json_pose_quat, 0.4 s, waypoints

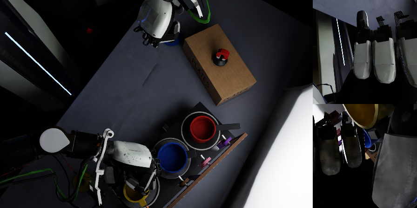R 513 -129 154, 17 -17 -97, -69 -73 1, 61, tips 43 113 71, 46 27 78, 22 74 7, 36 73 -8, 46 74 -26. L 332 274 200, -41 32 -85, -2 -94 -34, 87, tips 44 -125 68, 43 -10 73, 24 -71 8, 36 -69 -6, 50 -67 -21. Camera 542 -80 833, -16 23 -96, 82 58 0
{"right": {"position": [0.513, -0.129, 0.154], "rotation": [0.048, 0.922, -0.367, 0.112], "gripper": 0.061, "thumb": [0.043, 0.113, 0.071], "index": [0.046, 0.027, 0.078], "middle": [0.022, 0.074, 0.007], "ring": [0.036, 0.073, -0.008], "little": [0.046, 0.074, -0.026]}, "left": {"position": [0.332, 0.274, 0.200], "rotation": [0.171, -0.963, -0.025, 0.209], "gripper": 0.087, "thumb": [0.044, -0.125, 0.068], "index": [0.043, -0.010, 0.073], "middle": [0.024, -0.071, 0.008], "ring": [0.036, -0.069, -0.006], "little": [0.050, -0.067, -0.021]}}

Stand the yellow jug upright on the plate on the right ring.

{"right": {"position": [0.513, -0.124, 0.146], "rotation": [0.053, 0.921, -0.367, 0.119], "gripper": 0.017}, "left": {"gripper": 0.091, "thumb": [0.044, -0.124, 0.068], "index": [0.043, -0.011, 0.073]}}
